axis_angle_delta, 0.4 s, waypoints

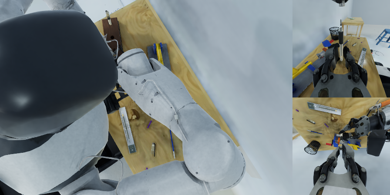R 244 -1 221, -1 1 -100, 9 100 1, 7. L 246 2 117, 26 -97 0, -97 -26 0, 10. Camera 155 -197 1359, 8 14 -99, 86 -51 0

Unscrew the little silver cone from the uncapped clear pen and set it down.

right position: 0.5 -4.8 -0.6; rotation: -0.05 -0.04 -1.00 5.7; gripper: 0.0
left position: 0.0 0.1 -0.2; rotation: 0.84 0.53 -0.05 0.8; gripper: 0.0
